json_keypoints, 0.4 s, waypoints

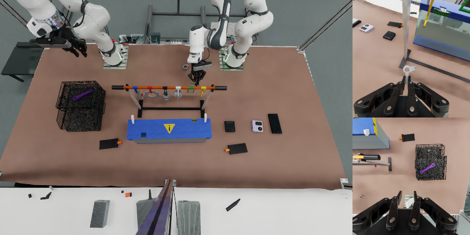R 322 -480 438, 0 0 -100, -1 -100 0, 40. L 314 175 148, 53 10 -84, 32 -94 9, 11. Camera 868 27 1050, -31 0 -95, -1 100 0
{"right": {"points": [322.7, -479.6, 557.6, 322.4, -449.7, 437.5, 322.1, -509.6, 437.6]}, "left": {"points": [250.7, 162.8, 249.0, 319.3, 160.6, 149.4, 309.4, 189.5, 146.7]}}

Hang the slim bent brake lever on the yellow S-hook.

{"right": {"points": [322.7, -479.6, 557.8, 322.4, -449.6, 437.7, 322.1, -509.7, 437.8]}, "left": {"points": [275.1, 174.3, 282.7, 372.0, 168.7, 211.5, 370.6, 189.1, 210.9]}}
